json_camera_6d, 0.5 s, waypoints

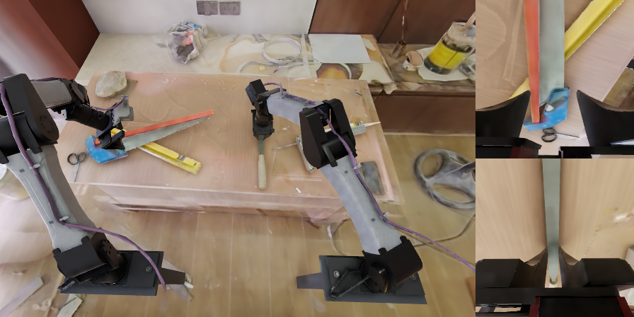R 94 -90 904, 2 19 98, 100 1 -2, 19. L -426 -79 819, 47 25 85, 29 86 -42, 86. Camera 759, -1 -49 -87
{"right": {"position": [0.094, -0.090, 0.904], "rotation": [0.016, -0.981, 0.192, 1.000, 0.012, -0.022], "gripper": 0.019}, "left": {"position": [-0.426, -0.079, 0.819], "rotation": [0.835, -0.443, -0.326, 0.293, 0.860, -0.418], "gripper": 0.086}}

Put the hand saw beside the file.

{"right": {"position": [0.098, -0.098, 0.908], "rotation": [0.050, -0.986, 0.162, 0.998, 0.043, -0.043], "gripper": 0.000}, "left": {"position": [-0.420, -0.067, 0.859], "rotation": [0.837, -0.436, -0.330, 0.285, 0.863, -0.418], "gripper": 0.087}}
